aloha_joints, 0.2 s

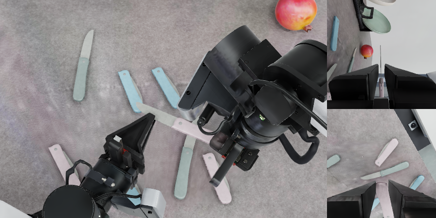R joints 38 83 67 -66 -2 -16, 207 -126 140, 9 11 -99, -81 58 -1, 19. L joints -65 107 20 87 -32 91, 248 -6 129, 84 -54 -2, 2 0 100, 9. Camera 2 -15 723, 41 -2 -91, -1 -100 2
[-1.131, 1.864, 0.343, 1.514, -0.567, 1.580, 0.10, 0.662, 1.444, 1.163, -1.156, -0.043, -0.279, 0.21]

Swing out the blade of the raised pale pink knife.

[-1.128, 1.866, 0.344, 1.515, -0.564, 1.579, 0.28, 0.661, 1.444, 1.166, -1.154, -0.047, -0.277, 0.00]
